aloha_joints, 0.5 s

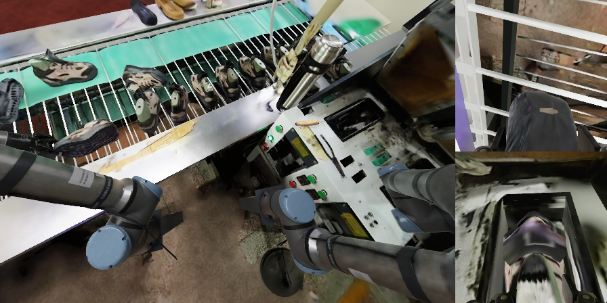R joints -177 -101 -127 6 100 -9, -51 -912 194, 22 -71 -67, -96 -29 -1, 46. L joints -30 -123 -96 -78 71 -57, 442 640 12, 6 -53 -84, 86 46 -23, 74. Camera 65 -7 757, 30 -16 -94, -19 -98 10
[-0.523, -2.155, -1.676, -1.356, 1.247, -0.996, 0.84, -3.091, -1.769, -2.224, 0.098, 1.752, -0.163, 0.52]

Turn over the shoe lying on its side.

[-0.536, -2.135, -1.667, -1.351, 1.276, -1.027, 0.33, -3.102, -1.720, -2.258, 0.083, 1.756, -0.177, 0.80]
